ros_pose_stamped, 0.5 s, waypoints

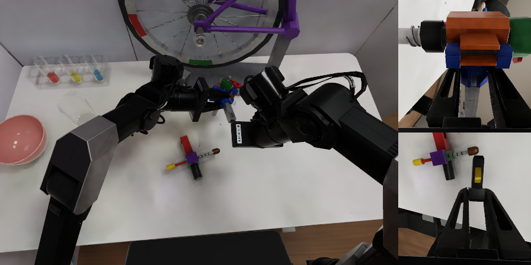R 299 -111 176, 23 30 -92, 5 -95 -30, 15. L 431 -91 137, 13 -93 -35, 31 -29 90, 30. Camera 87 -3 696, 42 -3 -91, -7 -100 0
right_pose: {position: {x: 0.2990, y: -0.1114, z: 0.1757}, orientation: {x: -0.981, y: -0.006, z: -0.121, w: 0.155}}
right_gripper: {position: 0.0152}
left_pose: {position: {x: 0.4309, y: -0.0906, z: 0.1371}, orientation: {x: 0.804, y: 0.164, z: -0.038, w: 0.571}}
left_gripper: {position: 0.0298}

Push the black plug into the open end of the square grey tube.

right_pose: {position: {x: 0.3168, y: -0.1108, z: 0.1729}, orientation: {x: -0.979, y: -0.004, z: -0.122, w: 0.163}}
right_gripper: {position: 0.0000}
left_pose: {position: {x: 0.4323, y: -0.0908, z: 0.1352}, orientation: {x: 0.804, y: 0.163, z: -0.037, w: 0.571}}
left_gripper: {position: 0.0000}
